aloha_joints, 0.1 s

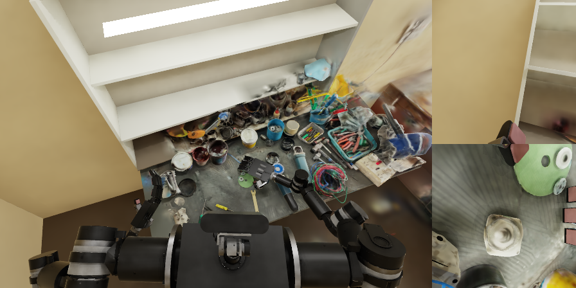R joints 142 -77 -145 -43 -39 -35 62, 572 -156 25, -27 72 -64, 96 19 -20, 92, tips -32 88 164, 14 185 207, 7 210 182, 8 230 153. L joints 81 38 157 107 111 -51 128, 360 488 231, 80 2 -60, -60 2 -80, 122, tips -34 -91 164, 70 -223 214, 64 -250 188, 61 -267 155. Camera -111 25 1467, 55 4 -84, 3 -100 -2
[1.407, 0.655, 2.745, 1.862, 1.939, -0.897, 2.232, 1.00, -0.034, -0.091, 0.164, 0.070, -0.223, 0.214, 0.064, -0.250, 0.188, 0.061, -0.267, 0.155, 2.472, -1.340, -2.526, -0.758, -0.675, -0.614, 1.081, 0.79, -0.032, 0.088, 0.164, 0.014, 0.185, 0.207, 0.007, 0.210, 0.182, 0.008, 0.230, 0.153]

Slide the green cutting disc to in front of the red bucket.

[1.407, 0.655, 2.745, 1.862, 1.939, -0.897, 2.232, 1.00, -0.034, -0.091, 0.164, 0.070, -0.223, 0.214, 0.064, -0.249, 0.188, 0.061, -0.267, 0.155, 2.461, -1.319, -2.533, -0.805, -0.684, -0.593, 1.101, 0.79, -0.032, 0.088, 0.164, 0.014, 0.185, 0.207, 0.007, 0.210, 0.182, 0.008, 0.230, 0.153]
